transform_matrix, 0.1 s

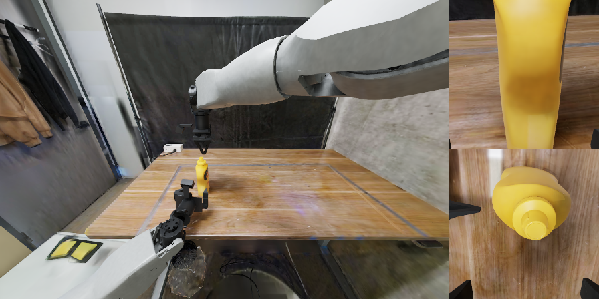R 646 154 248, 0 -1 -100, 100 5 0, 71. L 574 190 75, 99 -11 -13, -11 -99 -1, 88. Base. Camera 149 60 483, 90 1 -44, 1 -100 0
right matrix: -0.053 0.999 0.005 0.646 0.999 0.053 -0.007 0.154 -0.007 0.005 -1.000 0.248; gripper: 0.071
left matrix: 0.125 -0.109 0.986 0.574 -0.024 -0.994 -0.107 0.190 0.992 -0.011 -0.126 0.075; gripper: 0.088
base: 0.000 0.000 0.000

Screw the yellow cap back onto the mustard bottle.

right matrix: -0.051 0.999 0.005 0.646 0.999 0.051 -0.007 0.153 -0.007 0.005 -1.000 0.249; gripper: 0.072
left matrix: 0.140 -0.124 0.982 0.567 -0.021 -0.992 -0.122 0.184 0.990 -0.003 -0.142 0.072; gripper: 0.090
